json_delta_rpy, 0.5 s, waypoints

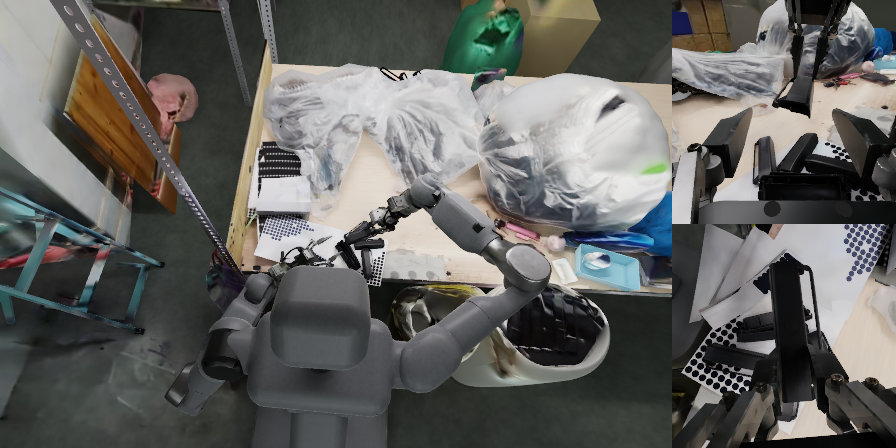R 475 -111 174, -11 51 -86, 88 45 16, 23. L 416 1 170, 62 -78 -2, -78 -62 -9, 65. Camera -109 -20 1342, 46 2 -89, 9 -100 2

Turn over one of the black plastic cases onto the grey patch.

{"right": {"position": {"x": 4.7, "y": 3.8, "z": 10.5}, "rotation": {"roll": -0.7, "pitch": -1.7, "yaw": 8.4}, "grip": 0.15}, "left": {"position": {"x": 6.5, "y": -9.1, "z": -0.5}, "rotation": {"roll": -0.3, "pitch": -1.0, "yaw": -3.2}}}
